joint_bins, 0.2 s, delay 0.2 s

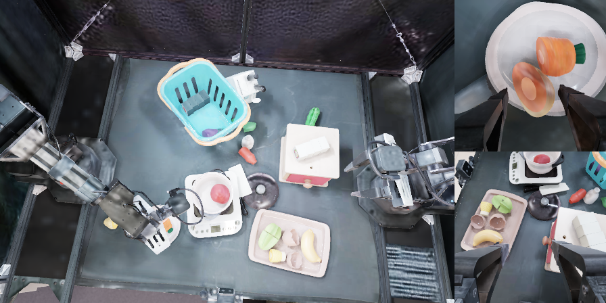R joints 10 -59 47 0 61 2, -37 -263 242, -11 64 -76, 99 16 0, 48. L joints -32 4 34 2 58 -74, -152 229 37, 9 8 -99, -76 -63 -12, 51. Camera -234 21 923, 34 1 -94, 7 -100 2

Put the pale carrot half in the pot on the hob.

128 128 128 128 128 128 192 128 130 129 128 126 128 197
